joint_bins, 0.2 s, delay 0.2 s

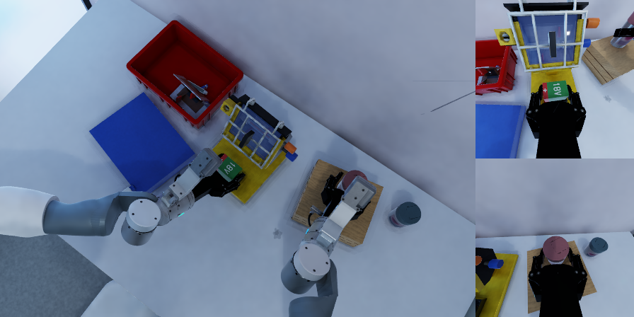R joints 88 36 -110 -75 110 3 -35, 700 -213 118, 85 2 -52, 1 -100 -1, 58. L joints -51 26 70 -93 -77 22 52, 583 32 75, 82 -17 -55, -20 -98 -1, 58. Camera 383 -143 1030, 23 17 -96, 60 -80 0

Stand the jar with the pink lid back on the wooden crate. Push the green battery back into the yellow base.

131 136 128 113 128 128 121 218 129 128 129 129 131 125 127 61
